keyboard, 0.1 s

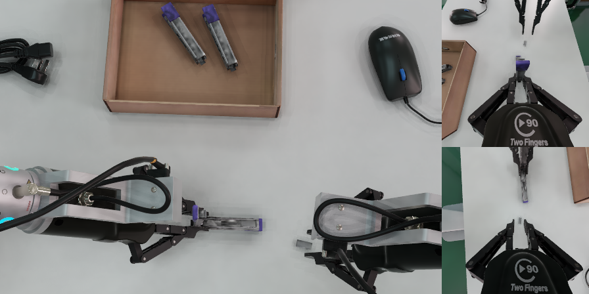R 113 798 75, -49 87 3, 15 5 99, 25. L -36 808 105, 67 74 0, 0 0 -100, 16. Camera 847, -1 97 25, 100 1 0

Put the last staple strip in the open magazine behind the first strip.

R> a1 s1 x1 L> x16
